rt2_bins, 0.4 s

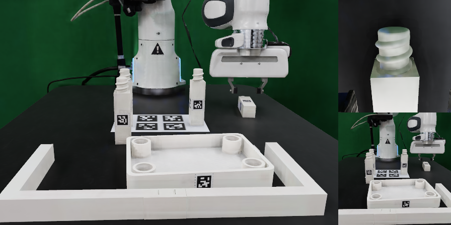R 192 226 51, 8 0 -100, 20 98 2, 51. Camera 1004 -89 232, -95 13 -28, 13 99 1

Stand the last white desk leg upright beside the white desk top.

0 129 127 120 126 119 128 90
